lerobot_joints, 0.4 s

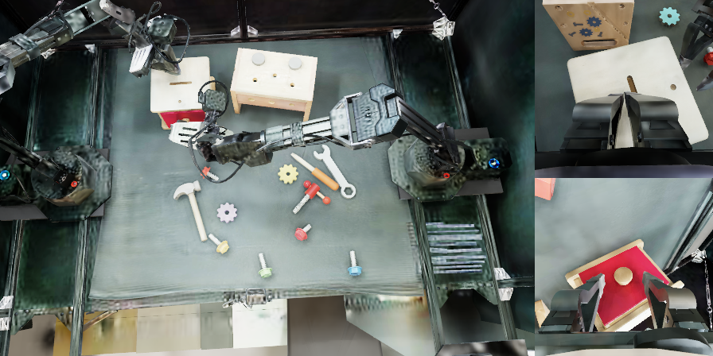R joints 0 40 -20 -51 49 129, 112 153 75, 58 45 -68, -3 85 53, 46. L joints 57 1 24 -41 62 90, 241 170 143, -20 -57 -79, -96 27 5, 0. Camera -308 -23 995, 29 -2 -96, -6 -100 0
{"right_j1.pos": 0.1, "right_j2.pos": 40.3, "right_j3.pos": -19.6, "right_j4.pos": -50.9, "right_j5.pos": 48.9, "right_j6.pos": 128.7, "right_grip.pos": 72, "left_j1.pos": 57.4, "left_j2.pos": 0.9, "left_j3.pos": 23.7, "left_j4.pos": -40.9, "left_j5.pos": 62.3, "left_j6.pos": 89.9, "left_grip.pos": 0}

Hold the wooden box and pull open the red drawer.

{"right_j1.pos": -2.3, "right_j2.pos": 45.1, "right_j3.pos": -24.4, "right_j4.pos": -50.6, "right_j5.pos": 47.2, "right_j6.pos": 127.0, "right_grip.pos": 66, "left_j1.pos": 57.7, "left_j2.pos": 3.1, "left_j3.pos": 26.5, "left_j4.pos": -42.5, "left_j5.pos": 59.0, "left_j6.pos": 93.3, "left_grip.pos": 0}
